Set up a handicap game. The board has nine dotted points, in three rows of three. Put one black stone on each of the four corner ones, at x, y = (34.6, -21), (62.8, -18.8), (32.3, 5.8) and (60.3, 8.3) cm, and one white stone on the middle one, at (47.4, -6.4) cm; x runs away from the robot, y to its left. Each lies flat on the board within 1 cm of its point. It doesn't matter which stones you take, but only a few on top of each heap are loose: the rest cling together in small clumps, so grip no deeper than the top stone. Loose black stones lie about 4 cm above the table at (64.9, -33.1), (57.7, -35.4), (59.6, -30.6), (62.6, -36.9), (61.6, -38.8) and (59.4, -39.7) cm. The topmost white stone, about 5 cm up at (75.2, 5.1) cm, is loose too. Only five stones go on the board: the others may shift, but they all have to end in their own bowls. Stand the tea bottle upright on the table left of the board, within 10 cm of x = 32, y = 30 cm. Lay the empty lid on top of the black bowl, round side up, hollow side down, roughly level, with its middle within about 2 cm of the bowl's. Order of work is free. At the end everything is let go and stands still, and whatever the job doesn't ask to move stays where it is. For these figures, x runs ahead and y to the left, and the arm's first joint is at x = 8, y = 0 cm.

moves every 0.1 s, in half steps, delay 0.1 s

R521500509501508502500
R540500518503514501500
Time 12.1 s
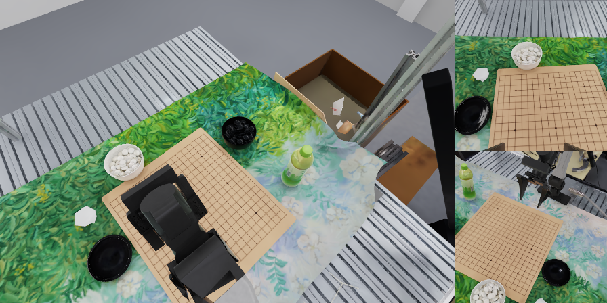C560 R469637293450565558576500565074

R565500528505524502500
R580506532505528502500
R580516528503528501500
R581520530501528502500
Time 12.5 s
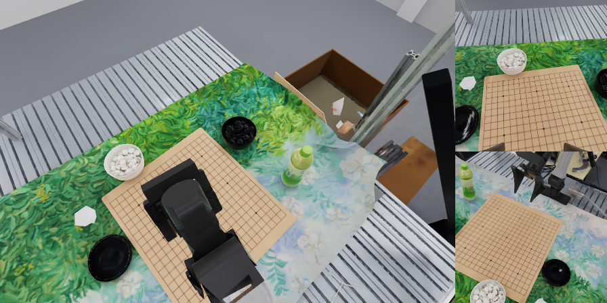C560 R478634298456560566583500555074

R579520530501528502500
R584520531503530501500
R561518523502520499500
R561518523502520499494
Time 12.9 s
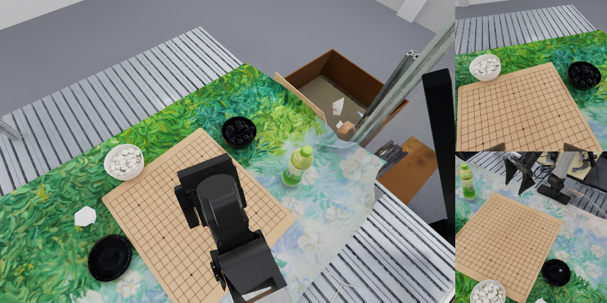C560 R492634303467558574592500540074

R567516527503522501494
R582518532503528501500
R560518521500520500500
R556516521503520501500
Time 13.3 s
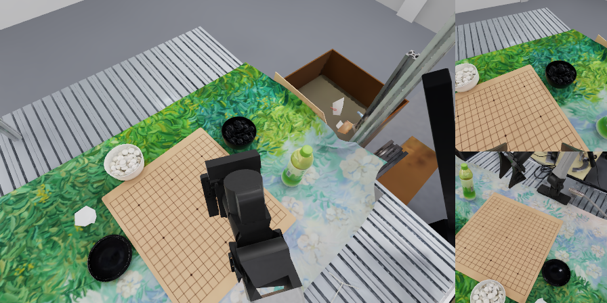C560 R504634308478556580597500526067

R562518525503522501500
R579520530503528501500
R565520523500522500500
R561522527500520500500
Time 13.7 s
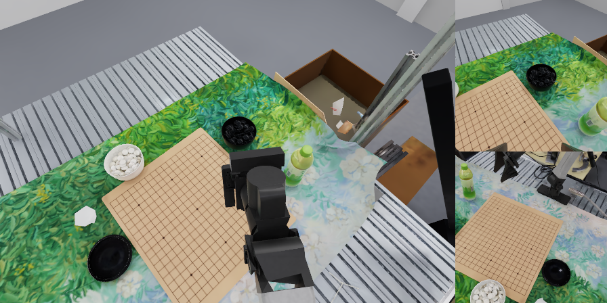C560 R515633312489552585599500513067

R564528530500522500500
R580532537500528500500
R566532529498522501500
R562532531498520501495
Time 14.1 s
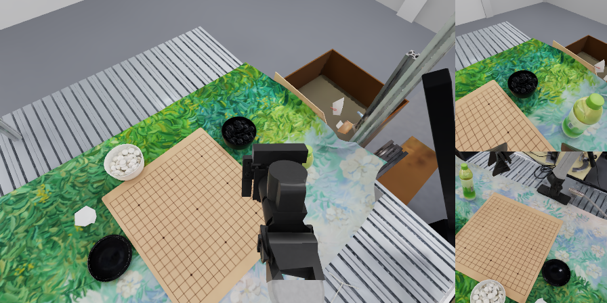C560 R525633317499549587600500501067

R567534533498522501495
R580534539498526501500
R559530528498520501500
R555524529498518501500
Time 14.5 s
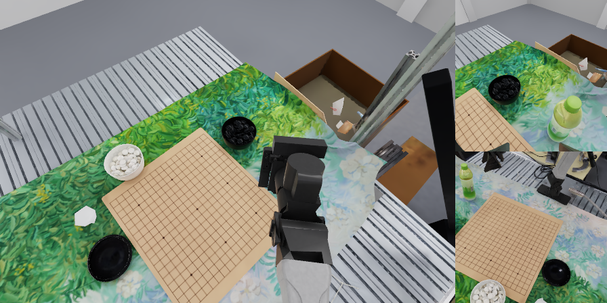C560 R536636322509549587600500490062

R554518532501516502500
R551516531501516502500
R551514529501514502500
R538510525503512501500
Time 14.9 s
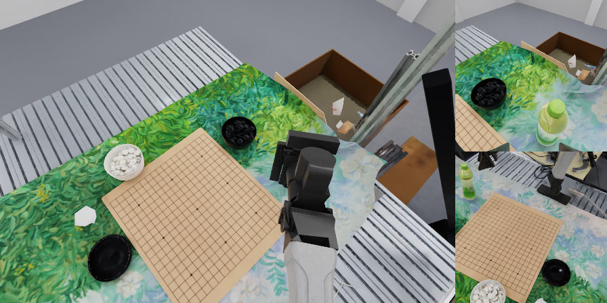C560 R544639326515549586599500483062

R533506523503510501500
R531508522503508501500
R527510519501508502500
R524510516501506502500
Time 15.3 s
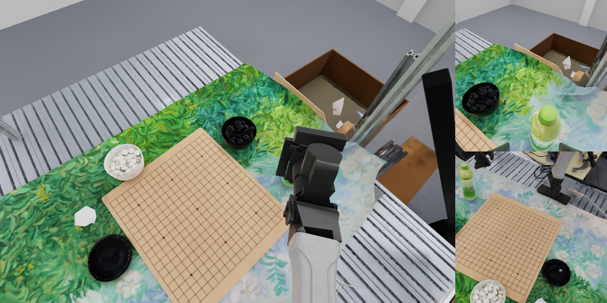C560 R548639328518548586598500479062

R521510515499506503500
R521510515
R516508513
R515510509
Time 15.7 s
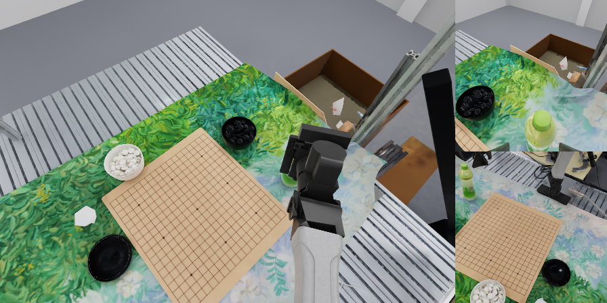C560 R551639330520548586597500477062

R512512508498504501500
R513512510
R513512510
R512512508
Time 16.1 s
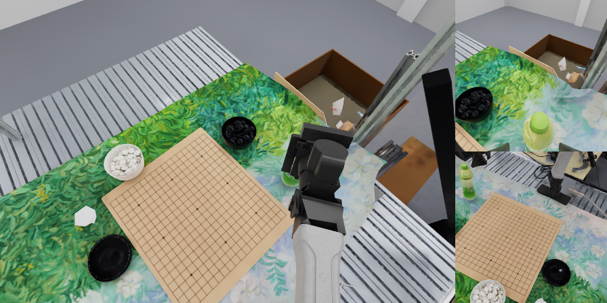C560 R552640331521547586597500476062

R512510508
R509510507
R507510506
R507510506
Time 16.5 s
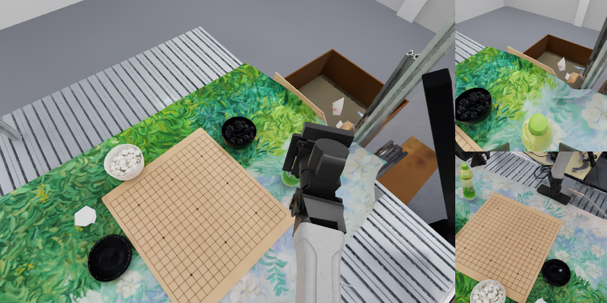C560 R553640331521547585597500476062

R506512504
R506510504
R504506500
hold
hold
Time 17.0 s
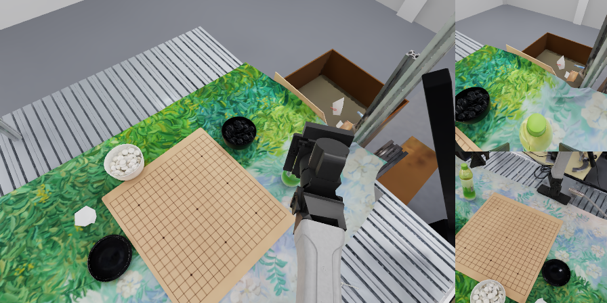C560 R554641332522548585597500475062

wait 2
R505510513
R511522526
R516532539
R518538544
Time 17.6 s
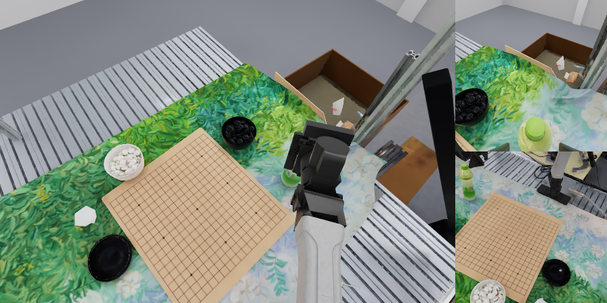C560 R555643334522548585597500475062

R514526540
R511510537
R503496524506500500488
R502490516506500500488
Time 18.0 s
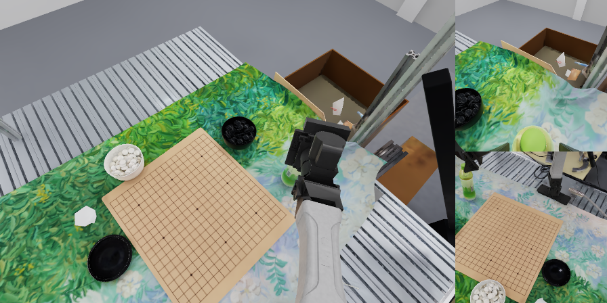C560 R557649340523550584597500474058

R499494507
R497498503
hold
hold
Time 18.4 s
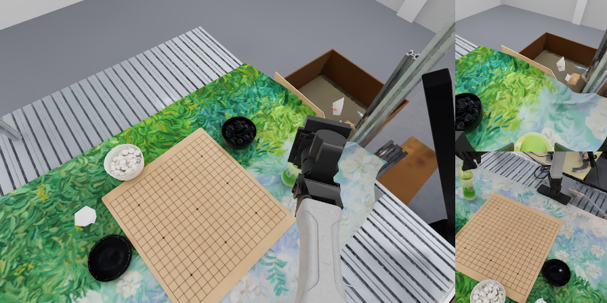C560 R558648341523548585597500474050

hold
hold
R498502501498498501468
R498502501498498501468
R498502501498498501482
